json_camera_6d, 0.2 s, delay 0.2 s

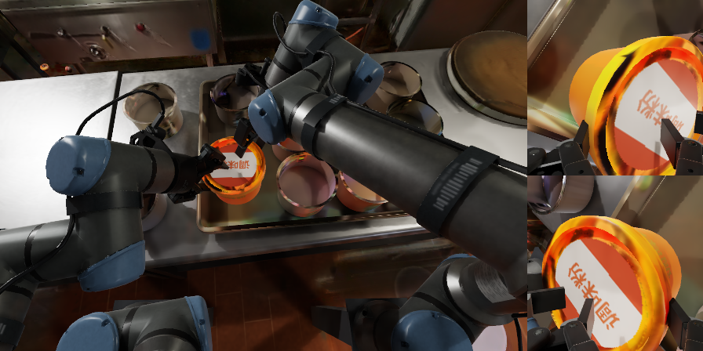R -36 -60 622, -42 69 60, 61 -27 74, 63. L -111 2 596, 39 5 92, 62 -75 -23, 62. Camera 766, 0 -44 -90
{"right": {"position": [-0.036, -0.060, 0.622], "rotation": [-0.670, -0.675, 0.309, 0.614, -0.271, 0.741], "gripper": 0.063}, "left": {"position": [-0.111, 0.002, 0.596], "rotation": [-0.676, -0.660, 0.326, 0.622, -0.749, -0.227], "gripper": 0.062}}

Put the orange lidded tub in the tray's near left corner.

{"right": {"position": [-0.030, -0.046, 0.643], "rotation": [-0.681, -0.669, 0.299, 0.599, -0.272, 0.753], "gripper": 0.061}, "left": {"position": [-0.102, 0.014, 0.617], "rotation": [-0.683, -0.658, 0.318, 0.617, -0.752, -0.230], "gripper": 0.062}}
